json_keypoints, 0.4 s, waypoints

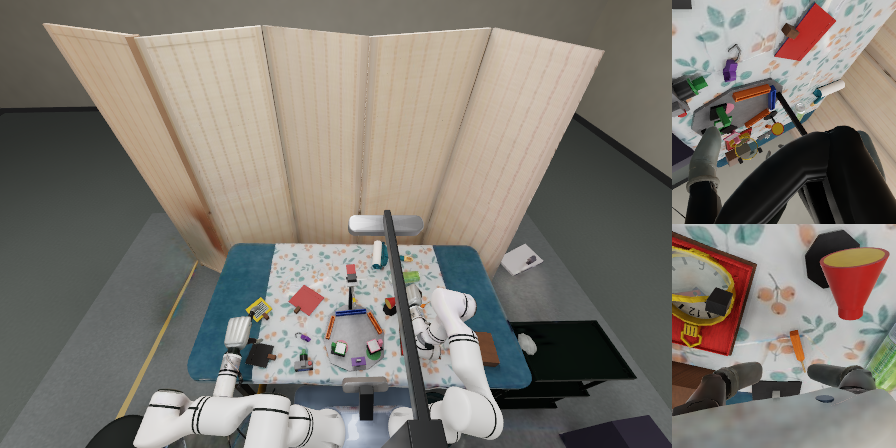R 448 -253 132, 12 -32 -94, 97 26 3, 39, tips 1 92 120, -11 129 145, -15 84 77, -31 79 71, -50 84 67. L 342 371 208, 46 -70 -55, 84 15 52, 102, tips 35 67 144, 43 157 141, 39 79 81, 55 75 68, 71 79 61. Camera -112 74 1216, 70 -1 -72, -2 -100 -1
{"right": {"points": [434.4, -213.9, 244.8, 419.7, -260.2, 131.2, 476.8, -244.9, 132.9], "thumb": [0.7, 92.4, 120.3], "index": [-10.8, 128.7, 144.9], "middle": [-14.6, 83.6, 77.5], "ring": [-31.3, 78.8, 71.1], "little": [-49.9, 83.9, 66.8]}, "left": {"points": [286.2, 454.7, 273.5, 392.9, 380.0, 239.2, 290.2, 362.2, 175.8], "thumb": [34.6, 67.0, 143.6], "index": [42.8, 157.3, 140.5], "middle": [38.7, 79.4, 80.5], "ring": [54.7, 74.7, 68.1], "little": [70.6, 78.8, 61.4]}}

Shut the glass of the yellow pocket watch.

{"right": {"points": [383.0, -150.6, 261.4, 366.7, -190.2, 144.5, 431.3, -177.0, 149.8], "thumb": [0.8, 92.6, 119.8], "index": [-10.8, 128.0, 144.7]}}
